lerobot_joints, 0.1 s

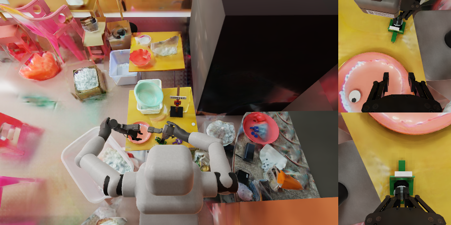R joints 49 6 -88 -63 33 55 19, 377 55 35, 6 23 -97, 96 -29 -1, 6. L joints -44 47 75 -56 -25 -18 -63, 394 211 92, -7 -67 -73, -100 10 1, 37. Camera -83 4 1414, 46 -1 -89, -2 -100 0
{"right_j1.pos": 49.0, "right_j2.pos": 6.5, "right_j3.pos": -88.2, "right_j4.pos": -63.2, "right_j5.pos": 33.0, "right_j6.pos": 54.7, "right_j7.pos": 19.3, "right_grip.pos": 8, "left_j1.pos": -44.3, "left_j2.pos": 46.9, "left_j3.pos": 75.0, "left_j4.pos": -56.1, "left_j5.pos": -25.2, "left_j6.pos": -17.9, "left_j7.pos": -63.4, "left_grip.pos": 50}

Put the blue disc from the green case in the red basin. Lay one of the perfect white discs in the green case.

{"right_j1.pos": 48.6, "right_j2.pos": 5.2, "right_j3.pos": -88.2, "right_j4.pos": -61.1, "right_j5.pos": 32.9, "right_j6.pos": 54.1, "right_j7.pos": 19.1, "right_grip.pos": 2, "left_j1.pos": -44.2, "left_j2.pos": 46.9, "left_j3.pos": 75.0, "left_j4.pos": -56.1, "left_j5.pos": -25.2, "left_j6.pos": -17.9, "left_j7.pos": -63.4, "left_grip.pos": 49}
